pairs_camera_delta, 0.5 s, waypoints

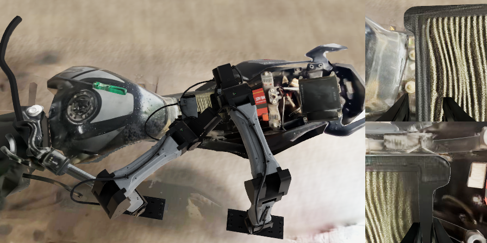R 148 -66 924, 3 -1 100, 98 -18 -3, 11. L 26 -18 934, -3 -37 93, 98 -18 -4, 31. Camera 1821, -8 -32 -95

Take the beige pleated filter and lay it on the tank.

R: position x=-2 y=+0 z=+0 grip=-11 | L: position x=-1 y=+0 z=+1 rotation rx=+0.3 ry=-0.4 rz=-0.1 grip=-31
